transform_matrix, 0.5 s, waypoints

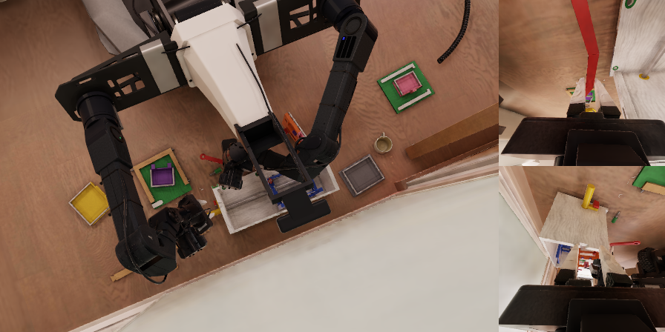R 220 -197 199, -3 46 -89, -98 -20 -7, 33. L 103 -84 113, -11 -18 -98, 97 -24 -6, 13. Camera 328 -115 1494, -13 6 -99, 42 91 0
right matrix: 0.210 -0.977 -0.032 0.220 -0.865 -0.201 0.460 -0.197 -0.456 -0.069 -0.887 0.199; gripper: 0.033
left matrix: 0.227 0.968 -0.106 0.103 0.954 -0.243 -0.177 -0.084 -0.197 -0.061 -0.979 0.113; gripper: 0.013

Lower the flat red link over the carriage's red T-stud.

right matrix: 0.597 -0.799 0.071 0.244 -0.559 -0.351 0.751 -0.150 -0.576 -0.488 -0.656 0.239; gripper: 0.034
left matrix: 0.517 0.843 -0.152 0.163 0.663 -0.506 -0.552 -0.080 -0.542 0.185 -0.820 0.181; gripper: 0.000
